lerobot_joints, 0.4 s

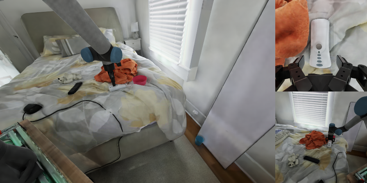R joints -175 -49 102 -143 -90 43, 601 186 53, 0 0 -100, -61 -79 0, 70. Camera 126 -375 452, 66 48 -58, 53 -84 -8
{"j1.pos": -175.1, "j2.pos": -49.1, "j3.pos": 101.9, "j4.pos": -142.9, "j5.pos": -89.9, "j6.pos": 42.6, "grip.pos": 82}

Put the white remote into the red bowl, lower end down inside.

{"j1.pos": -175.0, "j2.pos": -48.2, "j3.pos": 101.9, "j4.pos": -143.7, "j5.pos": -89.9, "j6.pos": 42.7, "grip.pos": 82}
